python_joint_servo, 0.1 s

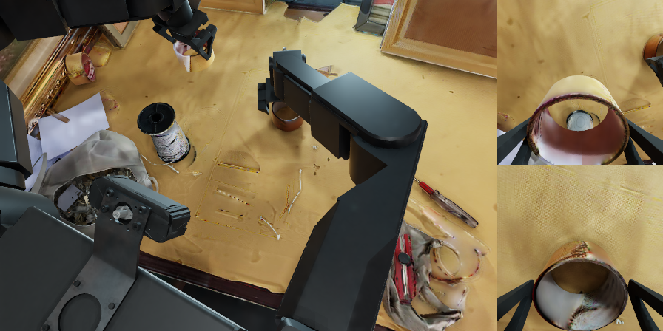R joints -77 -2 101 -56 -94 -31 67, 655 58 40, 8 3 -100, 46 -89 1, 99. L joints 105 -45 -113 92 109 35 -70, 614 274 203, 9 -2 -100, -12 -99 0, 83. Torso joints 20. Base. Camera 170 -177 759, 37 31 -88, 47 -88 -11
right.servo_j([-1.353, -0.031, 1.759, -0.976, -1.647, -0.542, 1.172])
right.gripper.move(0.099)
left.servo_j([1.835, -0.788, -1.968, 1.598, 1.910, 0.612, -1.222])
left.gripper.move(0.083)
torso.move(0.020)
base.move(0.000, 0.000, 0.000)

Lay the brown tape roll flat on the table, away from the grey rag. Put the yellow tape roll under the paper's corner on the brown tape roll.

right.servo_j([-1.354, -0.025, 1.759, -0.983, -1.650, -0.551, 1.189])
right.gripper.move(0.100)
left.servo_j([1.836, -0.788, -1.969, 1.598, 1.910, 0.612, -1.222])
left.gripper.move(0.071)
